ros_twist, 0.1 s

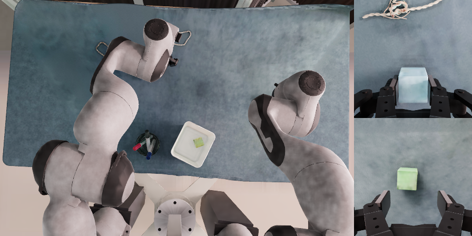R 551 -313 110, 0 -2 -100, -89 46 -1, 58. L 667 117 51, 0 0 -100, -33 -94 0, 32. Camera 365 20 1170, 8 1 -100, 12 -99 0

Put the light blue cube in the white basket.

right_twist: {linear: {x: 0.007, y: -0.008, z: -0.032}, angular: {x: 0.03, y: -0.01, z: -0.10}}
right_gripper: {position: 0.058}
left_twist: {linear: {x: -0.067, y: -0.022, z: 0.056}, angular: {x: 0.02, y: 0.05, z: -0.27}}
left_gripper: {position: 0.000}
